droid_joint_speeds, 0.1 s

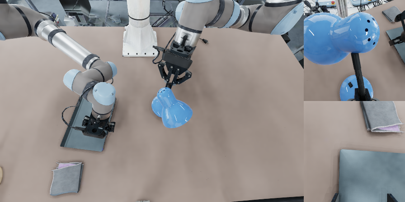R joints 40 -42 65 -85 93 66, 657 -233 26, 26 -34 -91, -20 -94 29, 87. L joints -40 -128 -109 -93 -101 -41, 534 113 258, 38 -19 -91, -44 -90 0, 13. Camera 803 6 704, -42 7 -91, 6 100 5

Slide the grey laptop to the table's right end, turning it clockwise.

[0.01, -0.05, 0.07, -0.04, 0.05, 0.01, 0.00, 0.00, -0.06, 0.06, 0.00, 0.00, 0.00, 1.00]
